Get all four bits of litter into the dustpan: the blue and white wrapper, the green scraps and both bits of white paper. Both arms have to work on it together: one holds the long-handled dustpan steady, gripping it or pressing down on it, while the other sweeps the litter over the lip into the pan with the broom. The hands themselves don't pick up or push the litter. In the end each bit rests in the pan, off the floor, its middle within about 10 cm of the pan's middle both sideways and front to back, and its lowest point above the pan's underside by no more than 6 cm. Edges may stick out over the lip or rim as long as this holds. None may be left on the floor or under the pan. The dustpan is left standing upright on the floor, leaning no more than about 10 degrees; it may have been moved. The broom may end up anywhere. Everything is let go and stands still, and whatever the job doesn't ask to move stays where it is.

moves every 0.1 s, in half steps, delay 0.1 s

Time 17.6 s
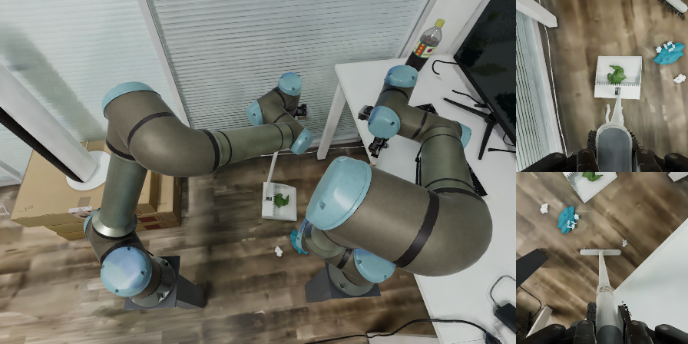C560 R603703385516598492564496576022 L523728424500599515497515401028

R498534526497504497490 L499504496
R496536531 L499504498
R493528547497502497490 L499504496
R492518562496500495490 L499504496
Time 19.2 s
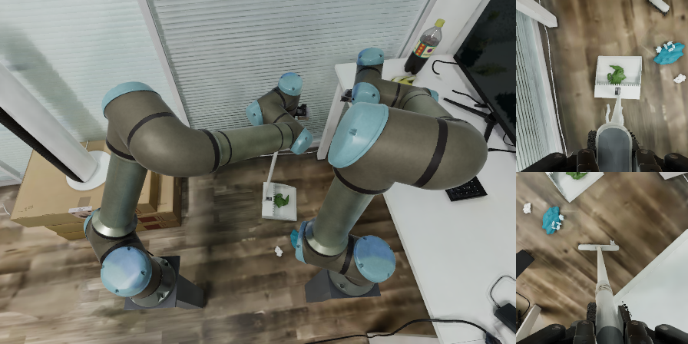C560 R600712413523596486564496577022 L523728424500599515497515401028

L499504498
R495498498501496502490 L499504496
R490496497501492502490 L499504496
R482494491504488505490 L499504496
R477492489506486506490 L499504496
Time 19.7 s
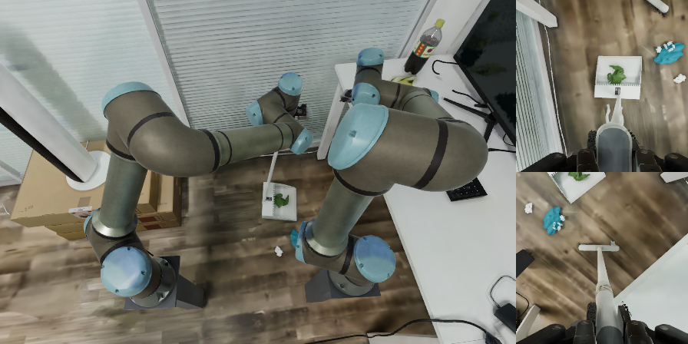C560 R599712413523596487562496579022 L523728424500599515497515401028

R474492486508482510490 L499504498
R476492487508482510490 L499504496
R476494487508482510490 L499504496
R477492489508482510490 L499504496
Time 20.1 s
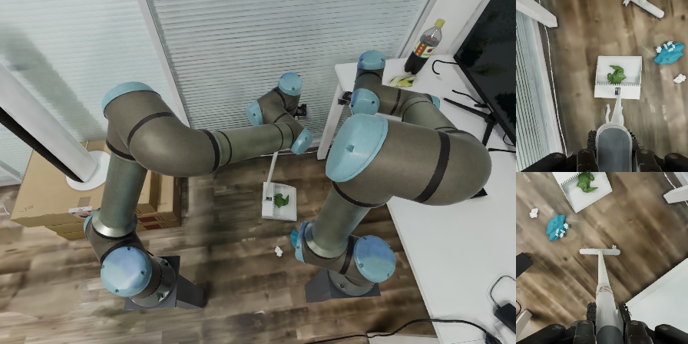C560 R594710410518598493553496585022 L523728424500599515497515401028

R478492491506480511490 L499504498
R478490493506478511490 L499504498
R479490495506476511490 L499504496
R478486497506476511490 L499504496
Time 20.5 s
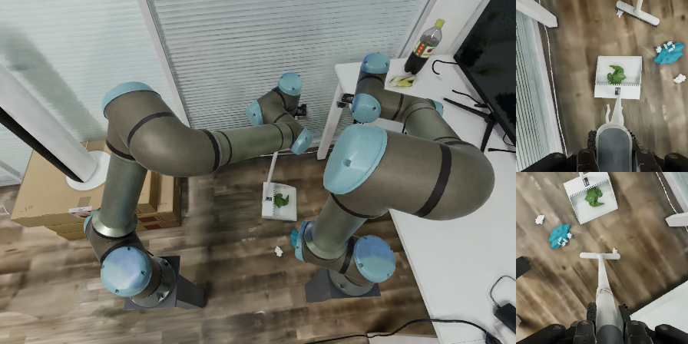C560 R590709409512599499542496591022 L523728424500599515497515401028

R479490501504474511490 L499504496
R479492501504474511490 L499504498
R478498503503474509490 L499504498
R475498507503474508490 L499504496
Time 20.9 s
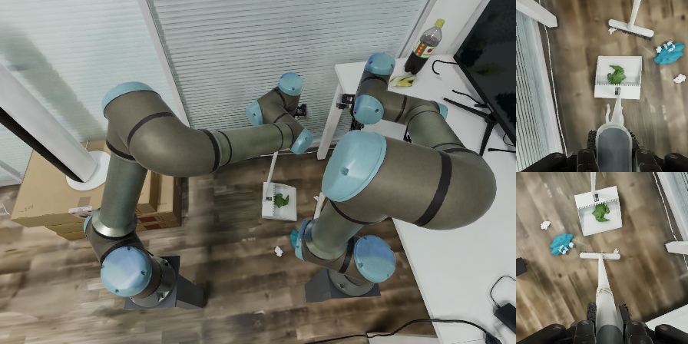C560 R586707409505600503526496596022 L523728424500599515497515401028

R458500512502470506490 L499504496
R440500516501466504490 L499504496
R427500515501476502490 L499504498
R427500510500488500490 L499504498
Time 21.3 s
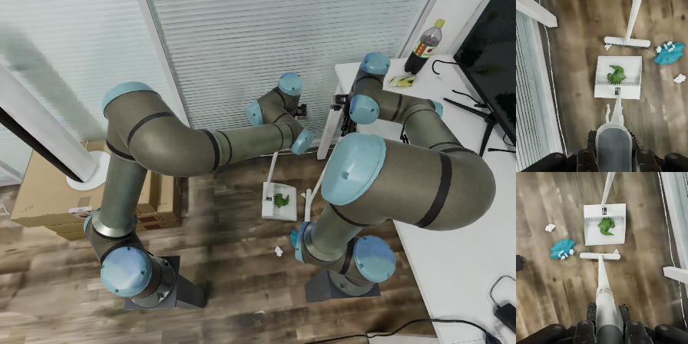C560 R578707411500600505508495600022 L523728424500599515497515401028

R432500506 L499504496
R440498504500498500490 L499504496
R468492507499488504490 L499504496
R490486508500478506490 L499504498
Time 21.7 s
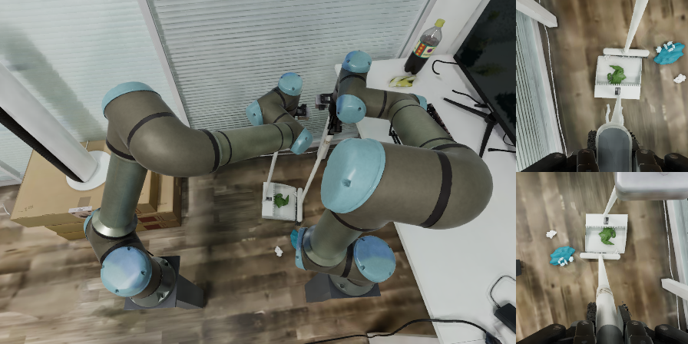C560 R566707412500600505504495600022 L523728424500599515497515401028

R505486521499470509490 L499504496
R503486533498470507490 L499504496
R500490538498478505490 L499504496
R498492532497488503490 L499504498
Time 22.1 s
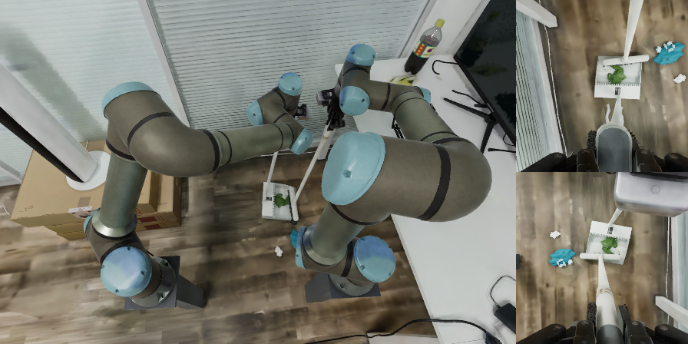C560 R566704417494600503485496599022 L523728424500599515497515401028

R500484519 L499504498
R501474508 L499504498
R519468487502506499490 L499504496
R538466474503512497490 L499504496
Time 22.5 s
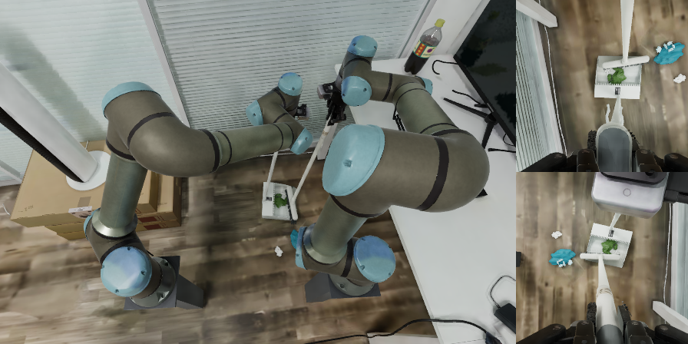C560 R566701419494600502484497599022 L523728424500599515497515401028

R553476463504518494490 L499504496
R552488461502518493490 L499504498
R539496472502514495490 L499504498
R526498483501508497490 L499504498
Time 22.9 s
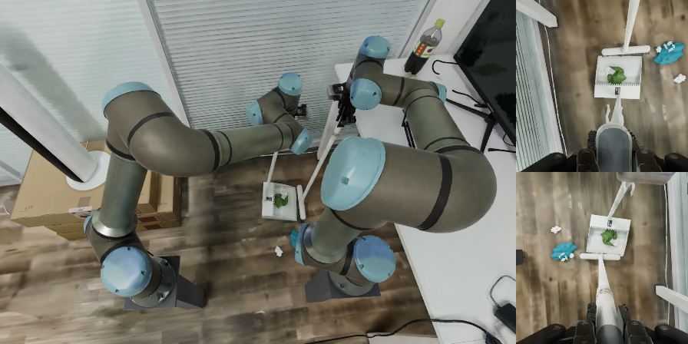C560 R574697414497600504494496600022 L523728424500599515497515401028

R510500492 L499504496
R505500496 L499504496
L499504496
L499504498
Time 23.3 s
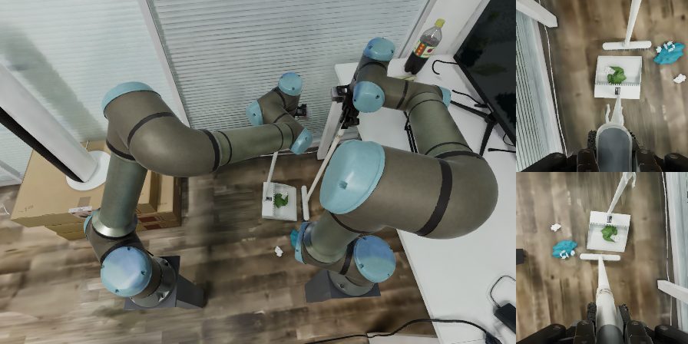C560 R576697412498600504496495600022 L523728424500599515497515401028

L499504498
L499504496
L499504496
L499504496
L499494496
L499484496
L499458498
L503434501
R498500494 L491428474501496497490
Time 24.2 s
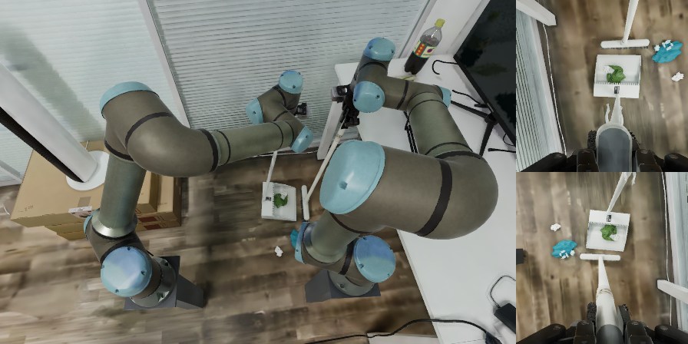C560 R577697412498600505496495600022 L522725424499599514497514401028

R495500491 L479434444501492497490
R488500479500496500490 L464460402499488498490
R482500472499494498490 L456480384500486500490
R472500457499490498490 L451496369500484500490
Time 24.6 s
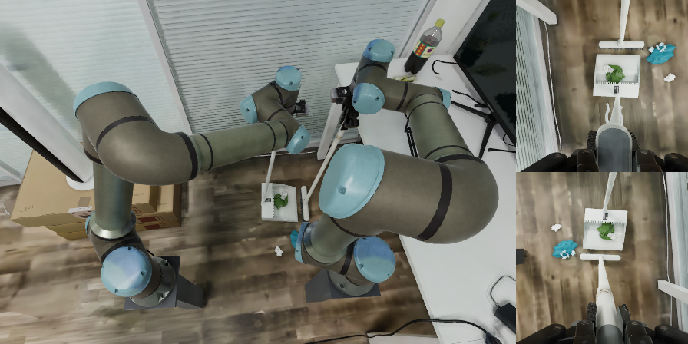C560 R575697409498600505494495600022 L517715409499599514503514401028

R470500449499490498490 L451494371502482499490
R460500433500488500490 L451494371501482497490
R456498426500486500490 L449496371502484499490
R450498416500484500490 L449494371500484500490
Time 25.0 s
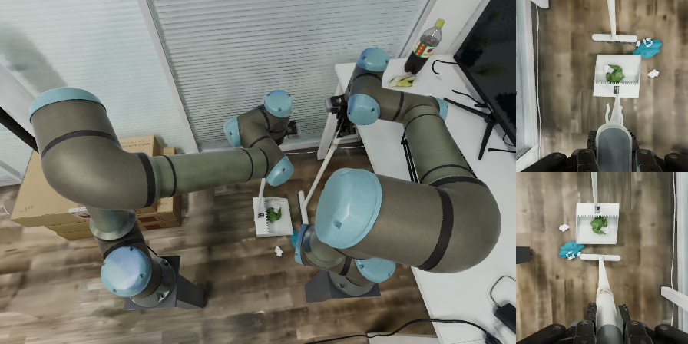C560 R570697400499600505488495599022 L509715388497599514513514402028

R449498414500482500490 L449496371500484500490
R449500412500484500490 L451496371499482498490
R447500413500484500490 L451498371501484497490
R447500413499484498490 L452498373500484500490
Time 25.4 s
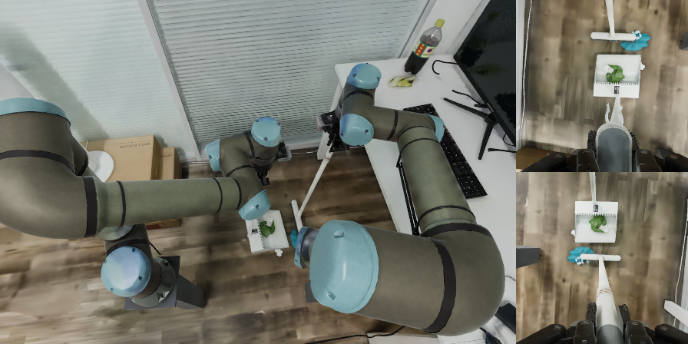C560 R561697384498600505478495597022 L499715364496599514523514404028

R446500411499482498490 L450498373500484500490
R451500413499482498490 L450498373500482500490
R452500417500484500490 L450498373502484499490
R458498428500486500490 L453504381500484500490
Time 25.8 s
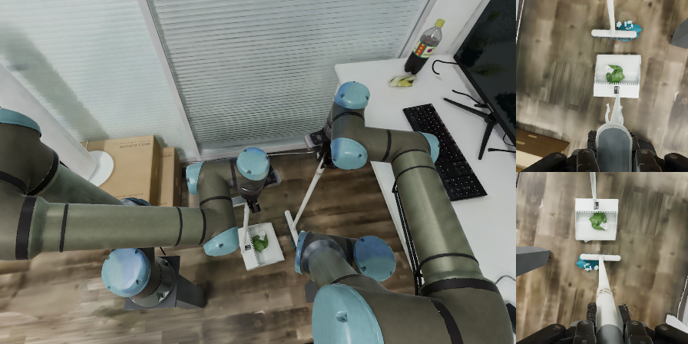C560 R551696368499600504468495595022 L490715341494599513534514407028

R463498436500488500490 L455510388500486500490
R470500449500490500490 L472536429499490498490
R475502458500492500490 L487560468
R484502472 L499558498
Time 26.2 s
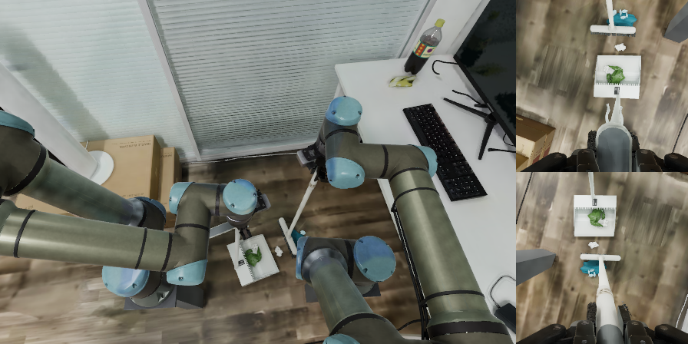C560 R545696357498600505461495592022 L483719324494599513541514410028

R490500482 L499540498
R495500491 L499516498
R498500494 L499508498
R499502498
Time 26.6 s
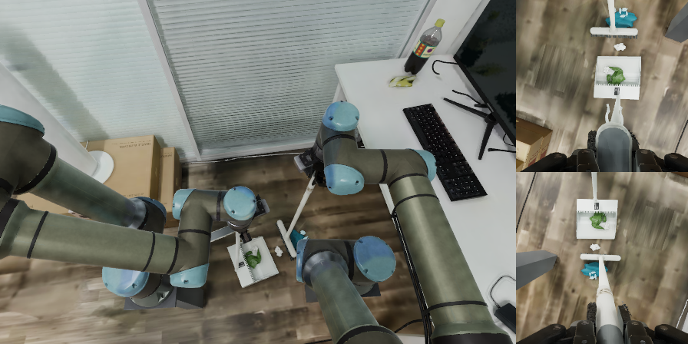C560 R543696354498600505459495591022 L483725324494599513541514410028

hold
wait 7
R498510505497498499490 L501504502
R494522508 L502510506
R494550508 L503514508
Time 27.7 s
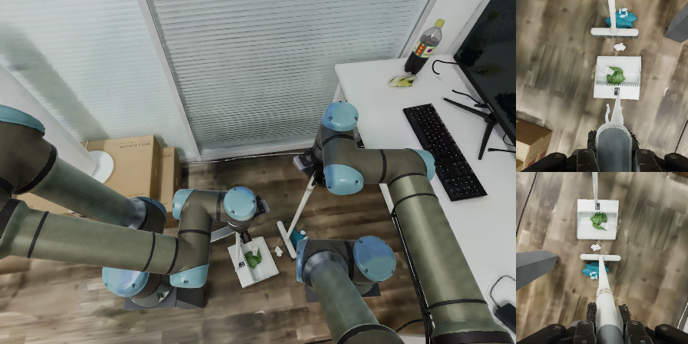C560 R543697354499600504459496591022 L483726324494599513541514410028

R497570503 L503514508
R473554490 L501510504
R447524480500498500490 L501508502
R424502471 L499504503
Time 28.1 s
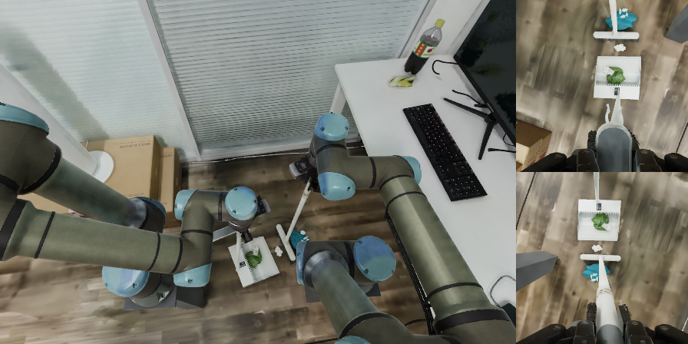C560 R540707354499600503459497591022 L484728325494599513541514410028

R424500471
R427498472
R432498475
R454490482501506504490
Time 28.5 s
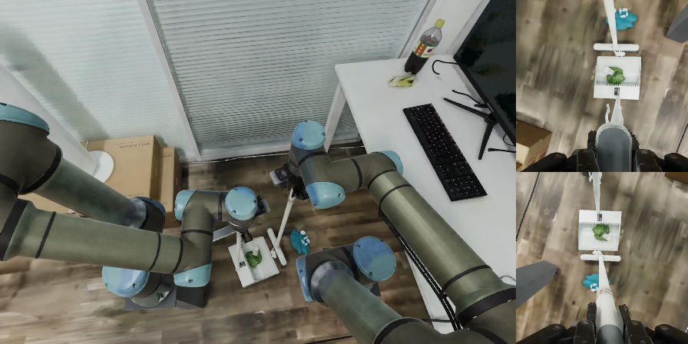C560 R526708348499600503458497591022 L484728325494599513541514410028

R475484488500514506490
R492482484499526509490
R497486473499532509490
R501490466501526508490
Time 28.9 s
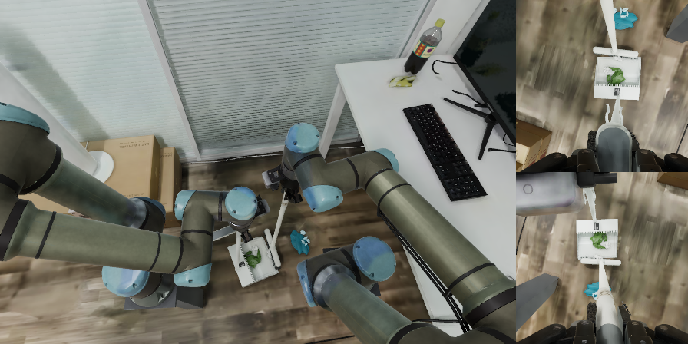C560 R521705344495600503471496595022 L484728325494599513541514410028

R505492465503516508490
R504482480503506503490
R504472492
R516464522499496498490
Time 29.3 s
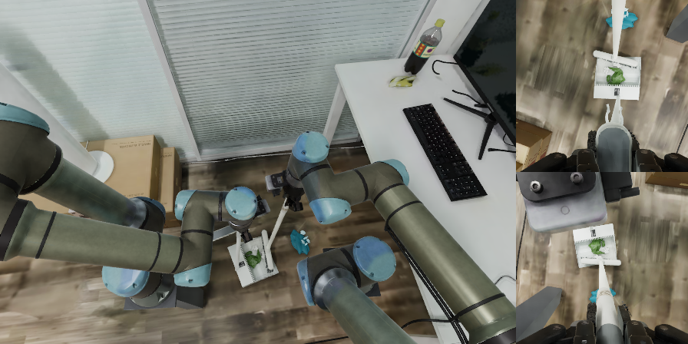C560 R522703339492600504477494597022 L484728325494599513541514410028

R531462540499490496490
R561468566500482494490
R580478572501480491490
R607488577502482493490
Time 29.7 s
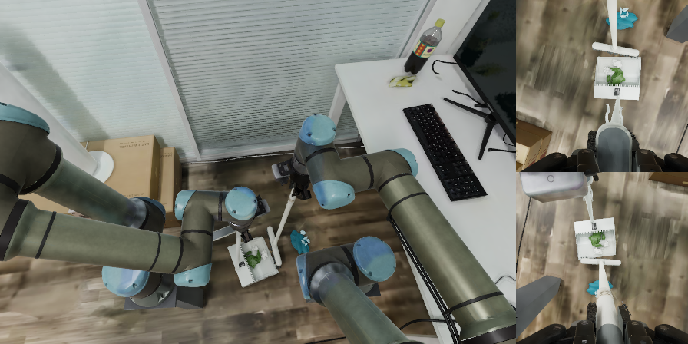C560 R529698347495600503470495595022 L484728325494599513541514410028

R621492575501484496490
R635496572501488497490
R639496571501488497490
R640496570502490499490
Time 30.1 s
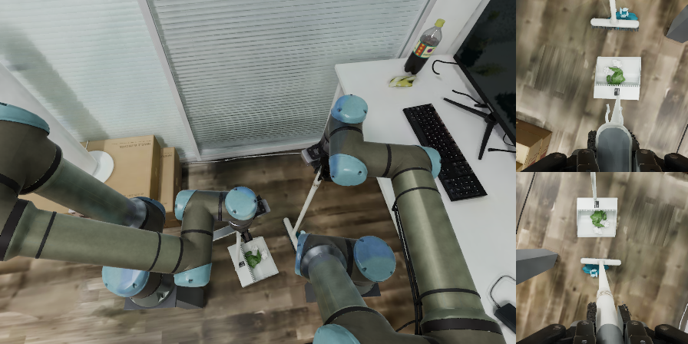C560 R551697360498600503461496592022 L484728325494599513541514410028

R640496568500490500490
R622496560500492500490
R604496551501494497490
R569496534
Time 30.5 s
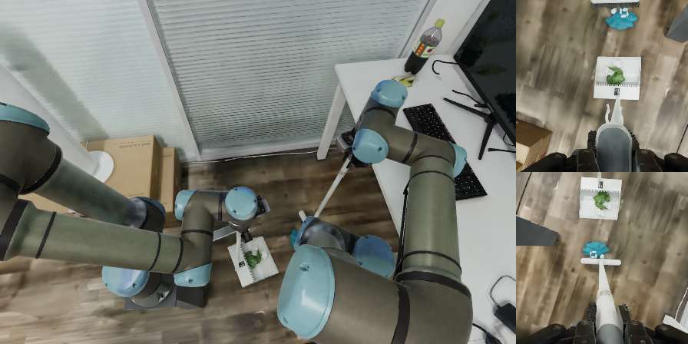C560 R575697372498600503455496589022 L484728325494599513541514410028

R546498524502496499490
R518498511
R511496507
R503496501
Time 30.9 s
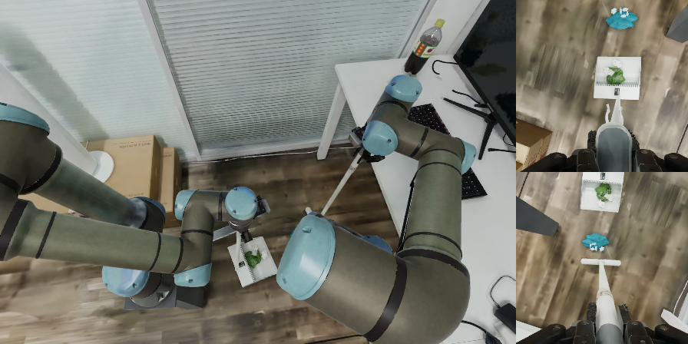C560 R583697375498600503453496588022 L484728325494599513541514410028

R503496501
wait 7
R500500500499502503490
R501500502497502503490
R501532502495502504490
R503566501497502503490
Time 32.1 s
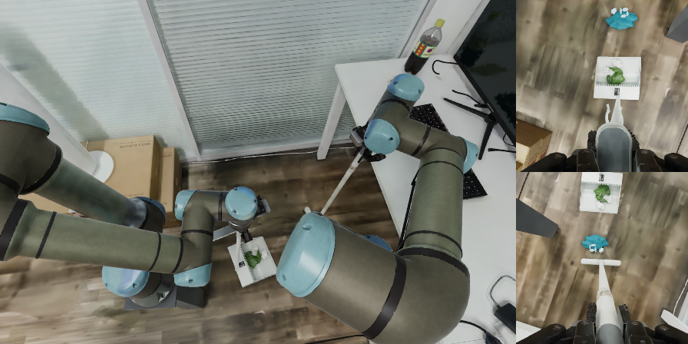C560 R584697376497600503454496589022 L484728325494599513541514410028

R485568493
R470546485
R429520467
R402510455498498501490
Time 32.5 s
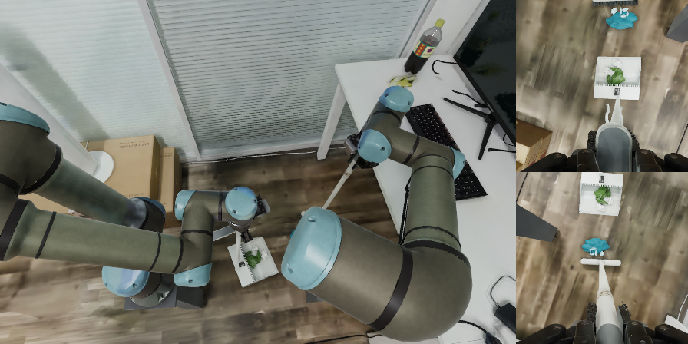C560 R580706374496600502455496589022 L484728325494599513541514410028

R377502443
R375502439500500500490
R377502439500504500490
R381502442
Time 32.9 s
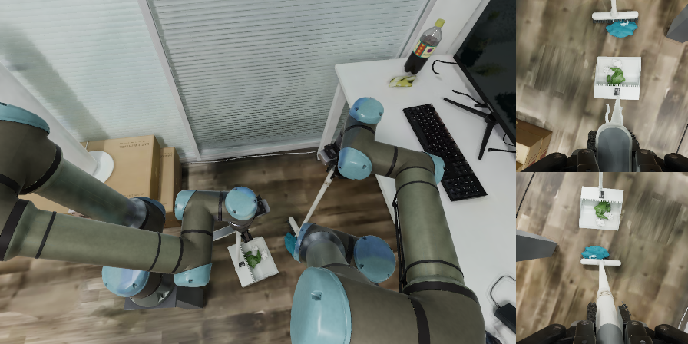C560 R559707364496600502454496589022 L484728325494599513541514410028

R389502449498504501490
R396502451
R410502459
R417502461500502500490
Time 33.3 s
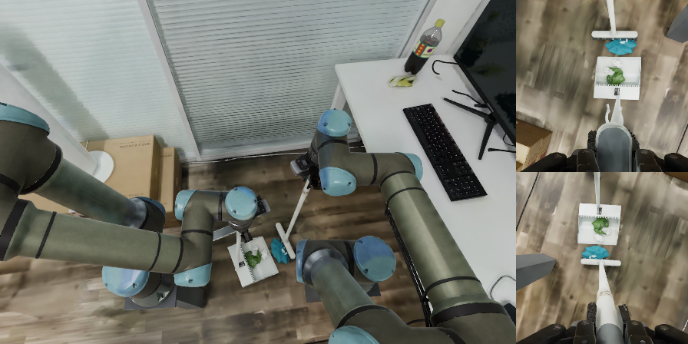C560 R536707354496600502456497590022 L484728325494599513541514410028

R426502468
R430500469
R448498478499502503490
R460496482498506505490
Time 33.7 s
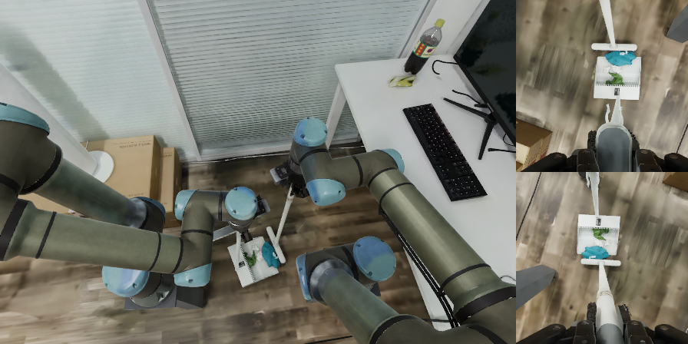C560 R525707349496600502457496590022 L484728325494599513541514410028

R484492478498512507490
R497488467499518509490
R509488463501514508490
R507492464502510506490
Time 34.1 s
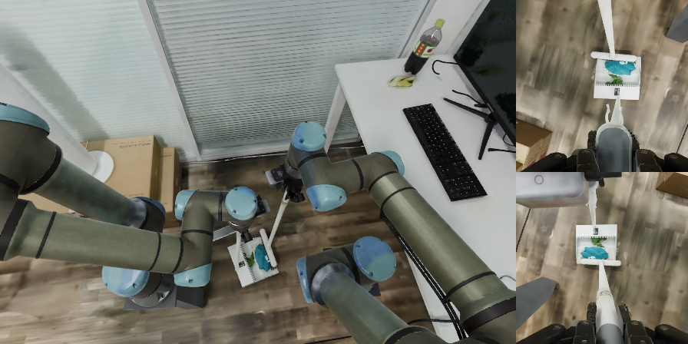C560 R522705344491600502465494594022 L484728325494599513541514410028

R505486479
R505478490
R517468518497498499490
R529466535499494496490
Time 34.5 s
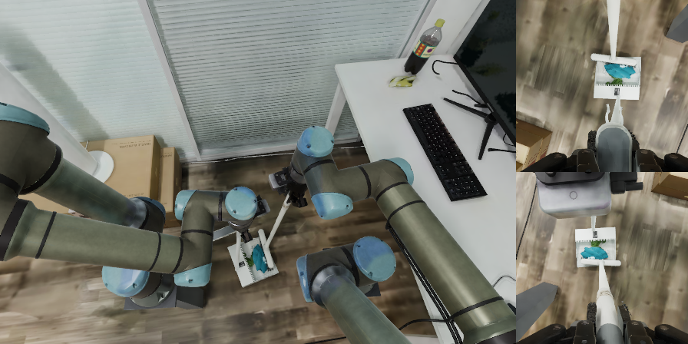C560 R523702341490599503467494594022 L484728325494599513541514410028

R538474550498492494490
R540486550498492494490
R532494538497494497490
R522496526499496496490
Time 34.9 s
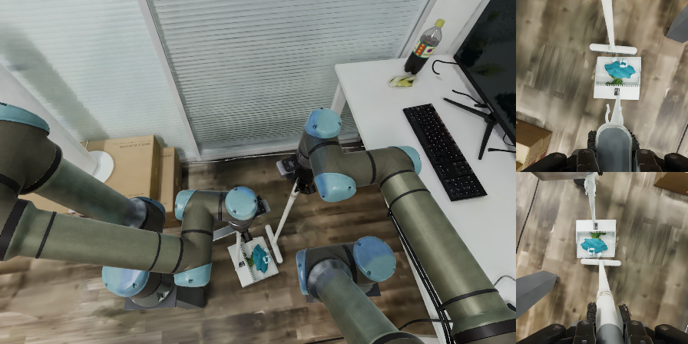C560 R530698350493600502462495592022 L484728325494599513541514410028

R508500510
R504500505
hold
hold
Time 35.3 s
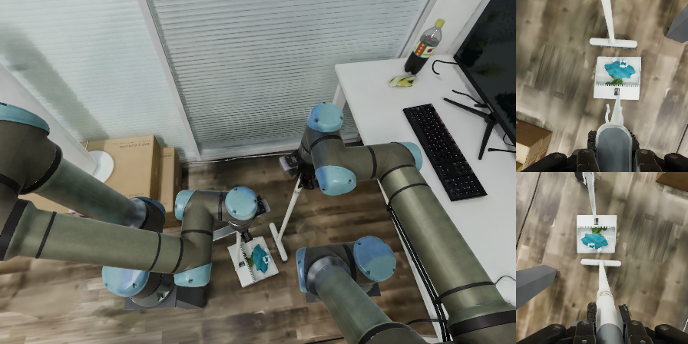C560 R532697352494600502461496592022 L484728325494599513541514410028

hold
R508502510
R516502522499502503490
R542504553
R558504575499506503490
R585508606499508503490
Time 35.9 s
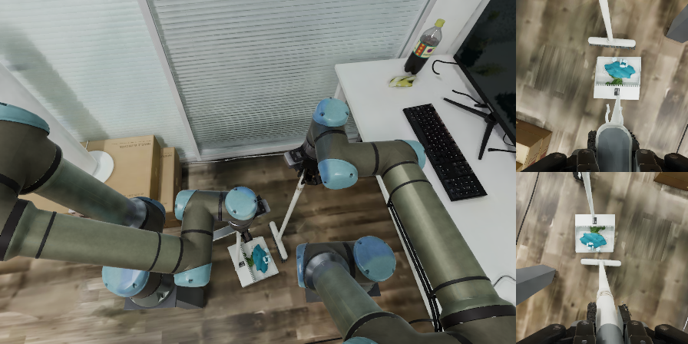C560 R536698358493600501462496592022 L484728325494599513541514410028

R597508621498510505490
R607510632498510507490
R607510632498510505490
R609512634499510504490
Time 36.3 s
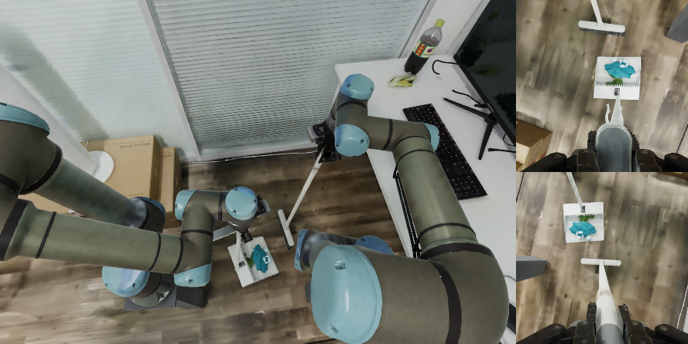C560 R554699380490600501468496595022 L484728325494599513541514410028

R611512633499510504490
R611512631500510506490
R611512631498510505490
R611514631498510505490 L500500500498500501529
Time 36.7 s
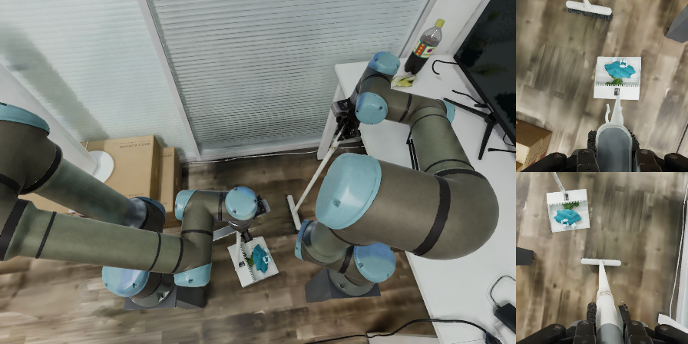C560 R574701404487599501474496596022 L484728325494599513541514410028

R612514629498510505490 L500500500498500501529
R607516620500508506490 L499500498500500500529
R602516613500508506490 L499500498500500500521
R582526573500506506490 L501480497500500500508
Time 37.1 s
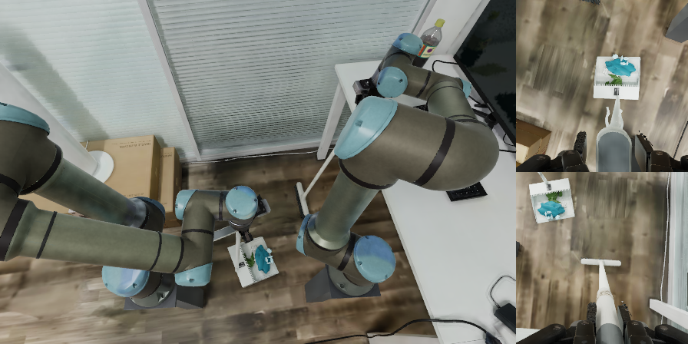C560 R594704428484599501480496598022 L484728325494599513541514410053

R567534540498504507490 L502458495
R539530510 L505422490
R523518507 L506400487
R509508501 L507410489
